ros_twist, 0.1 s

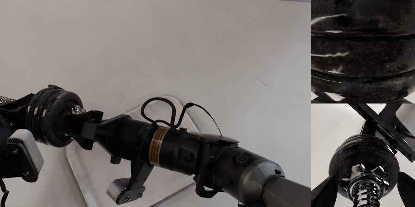R 300 126 170, 24 94 -23, -34 31 89, 68. L 339 220 141, 89 -32 -32, -37 -14 -92, 23. Camera 92 -18 647, 48 5 -88, 11 -99 0

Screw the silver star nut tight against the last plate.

right_twist: {linear: {x: 0.004, y: -0.010, z: -0.003}, angular: {x: -0.45, y: -1.67, z: 0.44}}
right_gripper: {position: 0.068}
left_twist: {linear: {x: 0.000, y: 0.000, z: 0.000}, angular: {x: 0.01, y: 0.02, z: 0.00}}
left_gripper: {position: 0.000}
